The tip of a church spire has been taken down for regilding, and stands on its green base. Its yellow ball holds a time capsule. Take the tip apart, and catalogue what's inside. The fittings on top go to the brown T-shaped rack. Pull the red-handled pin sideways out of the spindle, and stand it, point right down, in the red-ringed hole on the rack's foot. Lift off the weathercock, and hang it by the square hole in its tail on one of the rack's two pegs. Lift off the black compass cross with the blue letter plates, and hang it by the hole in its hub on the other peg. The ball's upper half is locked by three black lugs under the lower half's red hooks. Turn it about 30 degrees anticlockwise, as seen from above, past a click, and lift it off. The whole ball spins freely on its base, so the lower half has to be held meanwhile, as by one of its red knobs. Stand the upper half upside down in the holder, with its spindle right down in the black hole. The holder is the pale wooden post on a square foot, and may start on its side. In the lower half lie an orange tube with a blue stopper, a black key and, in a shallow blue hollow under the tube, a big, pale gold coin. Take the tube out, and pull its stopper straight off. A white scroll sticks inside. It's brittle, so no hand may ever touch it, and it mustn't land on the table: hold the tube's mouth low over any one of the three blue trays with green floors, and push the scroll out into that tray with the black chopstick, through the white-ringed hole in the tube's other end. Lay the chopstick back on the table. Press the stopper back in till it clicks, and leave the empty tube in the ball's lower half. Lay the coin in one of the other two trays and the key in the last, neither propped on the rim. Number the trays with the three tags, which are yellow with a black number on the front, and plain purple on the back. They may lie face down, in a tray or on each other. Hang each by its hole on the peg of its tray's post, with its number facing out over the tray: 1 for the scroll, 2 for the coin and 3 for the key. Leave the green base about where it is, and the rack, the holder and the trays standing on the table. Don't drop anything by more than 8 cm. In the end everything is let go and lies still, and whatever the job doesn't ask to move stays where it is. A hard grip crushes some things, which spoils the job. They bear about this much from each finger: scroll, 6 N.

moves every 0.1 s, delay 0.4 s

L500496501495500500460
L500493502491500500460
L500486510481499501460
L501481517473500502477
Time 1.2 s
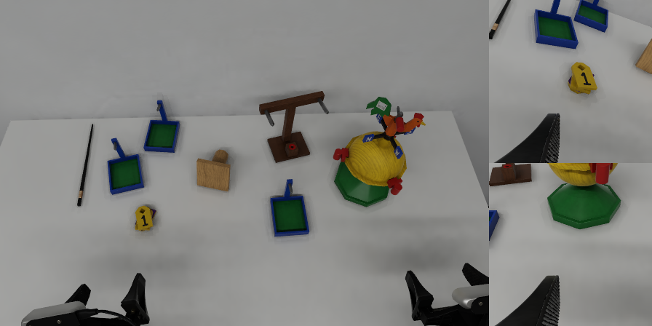C559 R584664289486543589599504514100 L444661282504540592595471509100

L502483530468500502490
L502489538465500502500
L503502547464500502500
L504511552464500501500
L503528556464500501500
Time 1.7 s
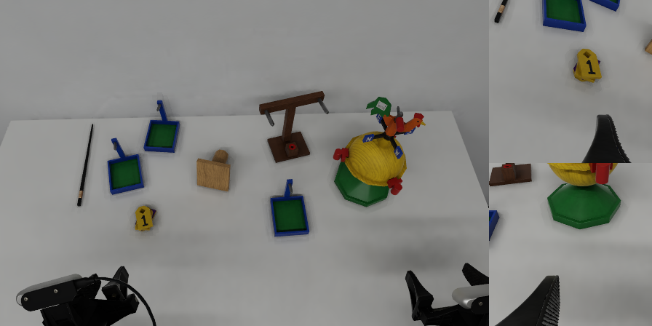C559 R584664289486543589599504514100 L443655285503560580595474516044

L503540557464499501500
L503553551466499501500
L502560544467499501500
L501551530475499500500
L501541518481499500500
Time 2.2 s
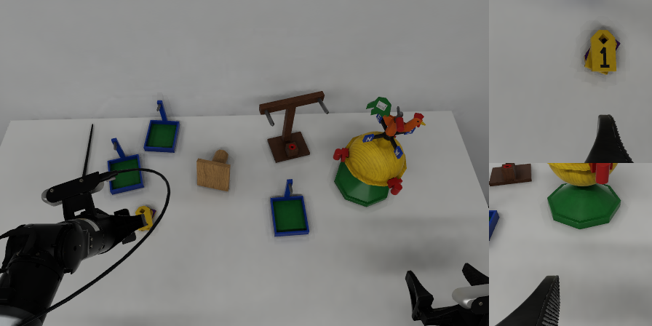C559 R584664289486543589599504514100 L443658306502592540595486527043

L500523507489499500500
L501511502495500500500
L501504498
L501502499
L501502499
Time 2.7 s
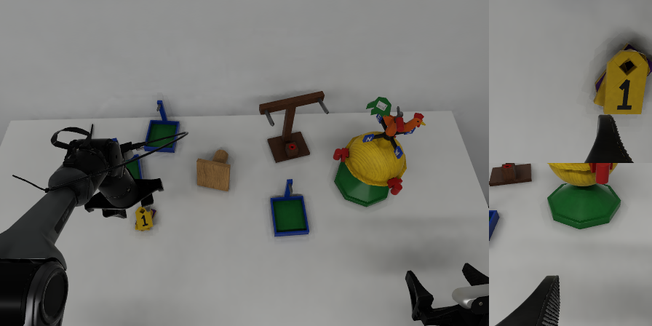C559 R584664289486543589599504514100 L443678322502600504595497531043

L501502499
L501502499
L501502499
hold
hold
hold
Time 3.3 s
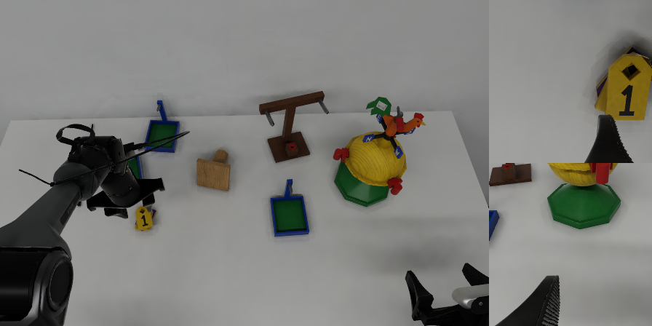C559 R584664289486543589599504514100 L443680323502600501595498531043

hold
L502505500498500499500
L503509500497500499500
L504518499495500499500
L504524498494500500500
L503525498494500500500
L503523498496500500500
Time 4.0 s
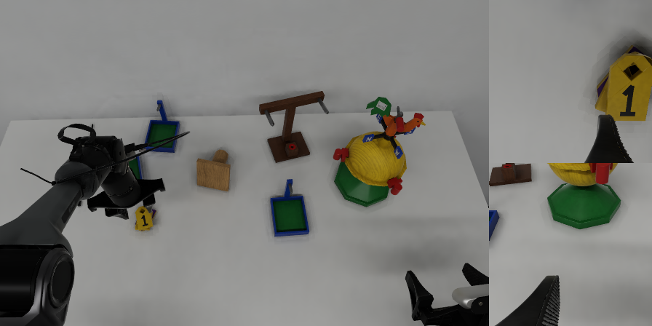C559 R584664289486543589599504514100 L443681322502600499595498531043

L503516500
L503510502
L503506501
L503503500
L503502500
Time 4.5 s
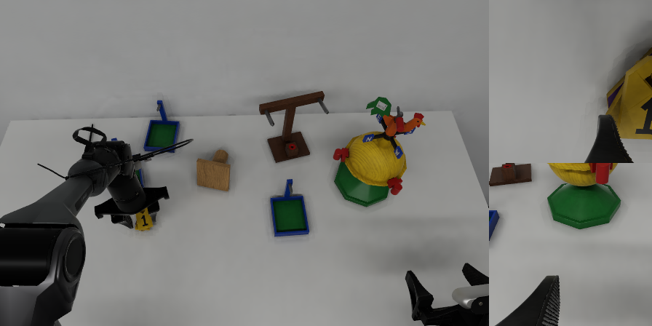C559 R584664289486543589599504514100 L444690321503599490595501532043

L503502499
L503502499
L502502499
hold
hold
hold
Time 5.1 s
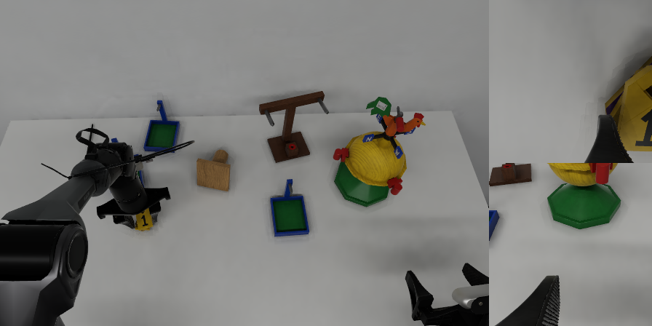C559 R584664289486543589599504514100 L444691321503600490595500532043

hold
L500500500500501500495
L500500500500501500495
L500500500500501500494
L500500500500500500494
L500500500500500500494
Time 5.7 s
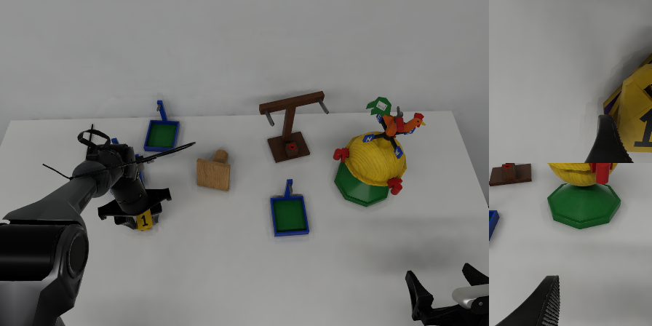C559 R584664289486543589599504514100 L444692321503600491595500532042

L500500500500500500494
L500500500500501500494
L500500500500500500495
L500500500500500500495
L500495500501500500507
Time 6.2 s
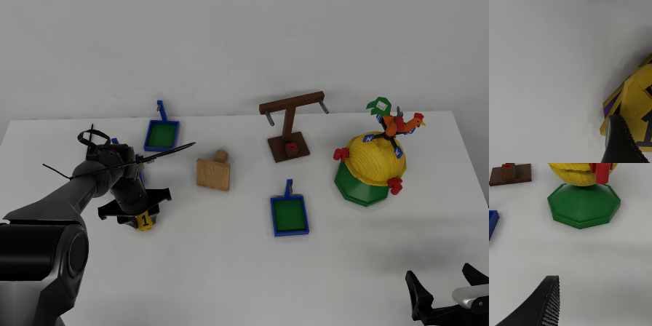C559 R584664289486543589599504514100 L444692321503600491595500532032

L499490501
L507484503505501498500
L514478505510503496500
L534480509516507492500
L551486514520510490500
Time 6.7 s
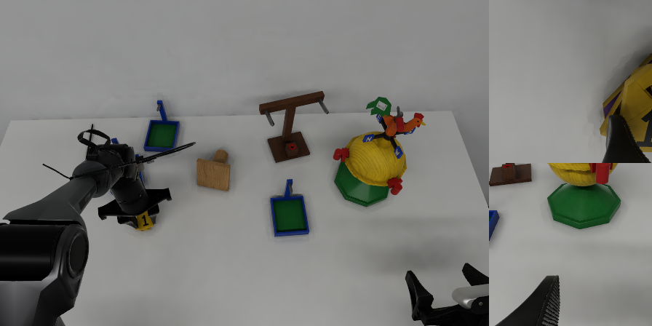C559 R584664289486543589599504514100 L444692321503600491595500532032

L567492515523512487500
L575495515524512486500
L578494511526511486500
L579491508527510486500
L575486502530508488500
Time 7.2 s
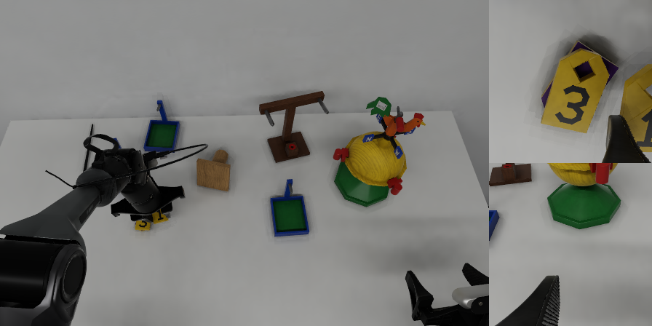C559 R584664289486543589599504514100 L456687324511599506597488523032

L570483498532506490500
L553480492533502495500
L539478488534499499500
L523477490534495504500
L515476493533493508500
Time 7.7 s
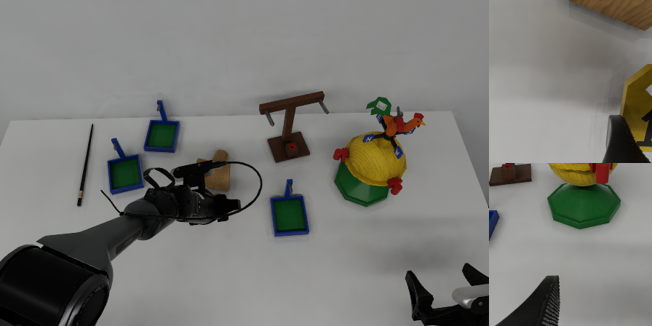C559 R584664289486543589599504514100 L489688326530588537595468499032

L525476503532492509500
L537480511530491509500
L547488511527490508500
L551492508524490508500
L539496507518492506500
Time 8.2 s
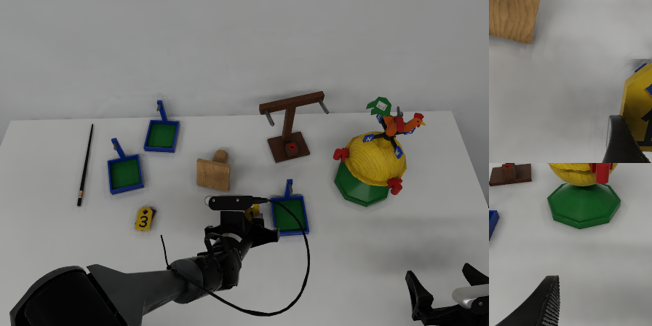C559 R584664289486543589599504514100 L504682321528568568596474486032

L524498507512494504500
L510497509507496502500
L503496511504498500500
L501495508
L500495507
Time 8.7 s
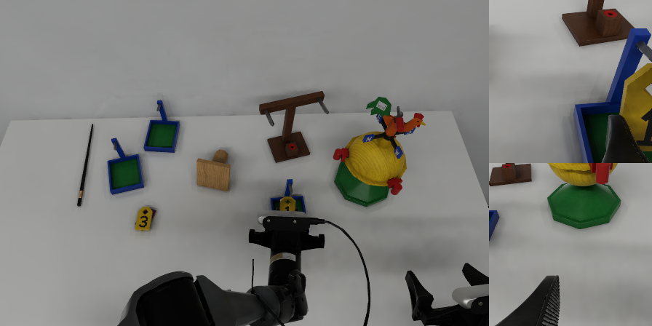C559 R584664289486543589599504514100 L523681324510542590599494491032

L501495506
L502495505
L502495505
L502494505
L501495504
L500496503
L500498502
hold
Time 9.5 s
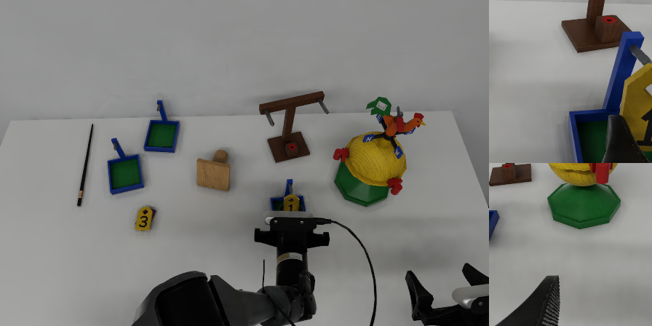C559 R584664289486543589599504514100 L524681326508539592600496493032

hold
hold
hold
hold
L499500501
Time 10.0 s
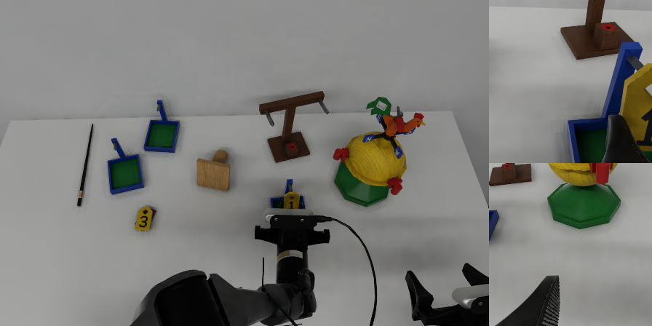C559 R584664289486543589599504514100 L524680327508537592600496493032

L499500502
L499500503
L500501503
L500501503
L501502503
L501503503
L501503503
L501503503
L501503502
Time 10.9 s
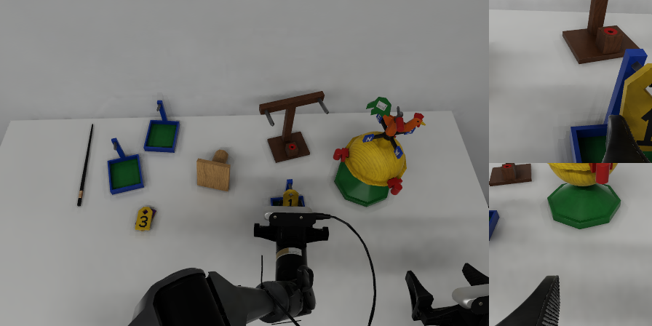C559 R584664289486543589599504514100 L524680328508537593600495494032

L502504501
L502504500
L502504500
L502503499
L502503499
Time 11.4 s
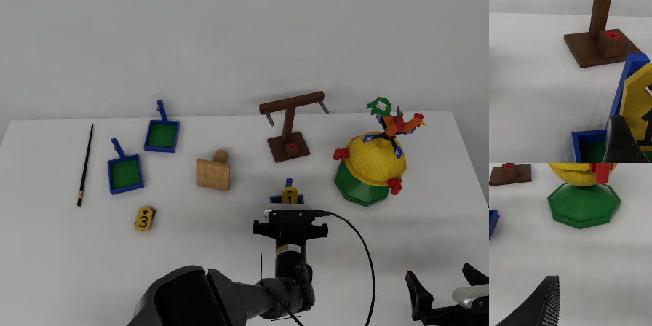C559 R584664289486543589599504514100 L524680330507536593600496494032

L501503499
hold
hold
hold
hold
